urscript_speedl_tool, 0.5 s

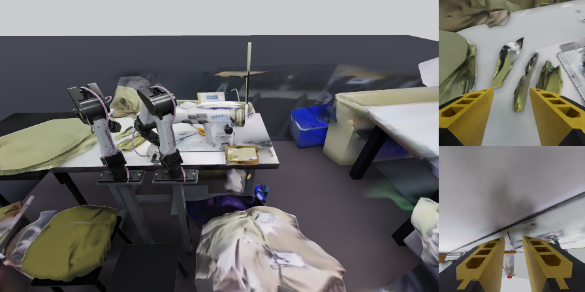R -297 696 896, 32 84 44, -80 -1 60, 27. L -594 609 959, 19 72 67, 97 -2 -26, 55. Camera 712, 0 61 79, 100 0 0

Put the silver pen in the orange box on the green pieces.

speedl(in_tool([0.000, -0.001, 0.000, 0.01, 0.00, 0.00]), a=5) # right
rq_move(186) # right
speedl(in_tool([0.000, 0.001, 0.000, 0.00, 0.01, 0.00]), a=5) # left
rq_move(104) # left
